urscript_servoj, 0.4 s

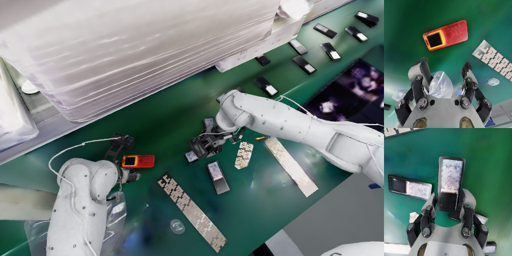R joints -35 -68 32 -67 -48 -57 57, 457 -55 43, -3 46 -89, 100 6 -1, 55. L joints 36 -55 -40 -73 36 -21 -72, 516 232 83, 19 -19 -96, -72 -70 0, 73. Camera 280 119 768, 36 -23 -91, -52 -86 1
servoj([-0.6105, -1.1784, 0.5669, -1.1753, -0.8334, -0.9975, 0.9862]) # right
rq_move(138) # right
servoj([0.6225, -0.9647, -0.7037, -1.2727, 0.6276, -0.3669, -1.2611]) # left
rq_move(99) # left

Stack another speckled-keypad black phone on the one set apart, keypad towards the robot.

servoj([-0.1047, -1.1806, -0.3165, -1.0638, -0.8801, -0.9989, 0.2110]) # right
rq_move(223) # right
servoj([0.6192, -0.9624, -0.6966, -1.2696, 0.6221, -0.3661, -1.2542]) # left
rq_move(100) # left
